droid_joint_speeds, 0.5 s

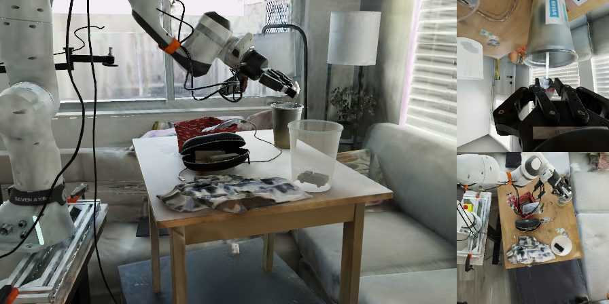R joints 5 5 20 -118 -82 131 110, 666 152 163, 75 -45 -49, 51 86 -1, 36. Camera 389 -972 327, 8 95 -29, 100 -8 0

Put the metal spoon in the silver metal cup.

[0.00, 0.03, 0.01, -0.02, -0.06, 0.00, 0.08, 1.00]
